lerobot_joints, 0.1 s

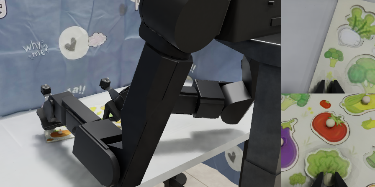R joints -24 -3 60 -83 -14 -38 54, 438 111 33, 66 27 -70, 38 -92 0, 12. L joints 16 -10 1 82 10 -3 -55, 532 274 18, 69 -1 -72, -1 -100 0, 10. Camera -411 609 510, 74 -56 -37, -60 -80 0
{"right_j1.pos": -24.5, "right_j2.pos": -3.1, "right_j3.pos": 60.4, "right_j4.pos": -82.7, "right_j5.pos": -13.8, "right_j6.pos": -38.0, "right_j7.pos": 54.0, "right_grip.pos": 12, "left_j1.pos": 16.4, "left_j2.pos": -10.4, "left_j3.pos": 1.2, "left_j4.pos": 81.6, "left_j5.pos": 10.3, "left_j6.pos": -2.7, "left_j7.pos": -54.7, "left_grip.pos": 10}

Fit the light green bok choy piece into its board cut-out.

{"right_j1.pos": -24.5, "right_j2.pos": -3.1, "right_j3.pos": 60.4, "right_j4.pos": -82.6, "right_j5.pos": -13.8, "right_j6.pos": -38.0, "right_j7.pos": 54.0, "right_grip.pos": 0, "left_j1.pos": 16.1, "left_j2.pos": -10.4, "left_j3.pos": 1.3, "left_j4.pos": 81.0, "left_j5.pos": 10.7, "left_j6.pos": -2.9, "left_j7.pos": -55.3, "left_grip.pos": 10}
